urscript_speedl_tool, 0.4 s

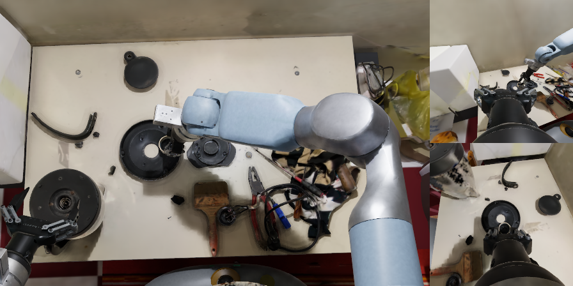R -122 1310 362, -34 94 4, 11 0 99, 43. L -319 1051 189, 18 57 80, 97 1 -23, 104. Camera 1343, 0 96 27, 100 0 0

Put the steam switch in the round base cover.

speedl(in_tool([0.000, 0.001, 0.001, 0.00, 0.00, 0.01]), a=5) # right
rq_move(123) # right
speedl(in_tool([0.000, 0.000, 0.000, 0.00, 0.00, 0.00]), a=5) # left
rq_move(0) # left
